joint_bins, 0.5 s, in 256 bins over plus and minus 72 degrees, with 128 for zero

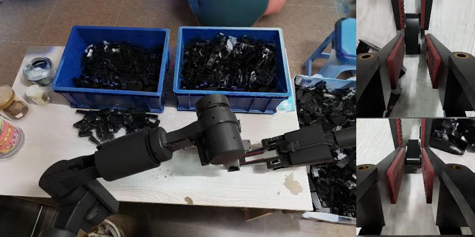R joints -63 89 99 -74 72 84 -79, 465 54 23, -10 86 -50, 99 11 0, 18. L joints 24 76 -46 -83 -64 92 8, 459 90 28, 3 -25 -97, -99 -12 0, 23. Camera 244 209 754, 43 6 -90, 5 -100 -5

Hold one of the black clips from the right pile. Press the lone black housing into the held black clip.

128 128 128 127 128 128 128 0 127 127 127 126 127 131 127 84
